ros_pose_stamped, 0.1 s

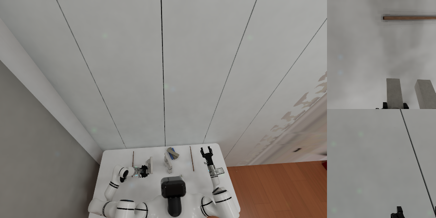R 431 -325 204, 95 11 28, 17 -96 -21, 62. L 311 171 127, 22 -45 -86, 97 -2 26, 30. Camera -101 45 1355, 66 -3 -75, -8 -100 -2
right_pose: {position: {x: 0.4307, y: -0.3252, z: 0.2045}, orientation: {x: -0.601, y: 0.030, z: -0.788, w: 0.132}}
right_gripper: {position: 0.0620}
left_pose: {position: {x: 0.3114, y: 0.1706, z: 0.1270}, orientation: {x: 0.711, y: 0.653, z: -0.073, w: 0.250}}
left_gripper: {position: 0.0300}

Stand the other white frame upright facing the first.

left_pose: {position: {x: 0.2954, y: 0.1740, z: 0.1215}, orientation: {x: 0.655, y: 0.697, z: -0.121, w: 0.265}}
left_gripper: {position: 0.0000}
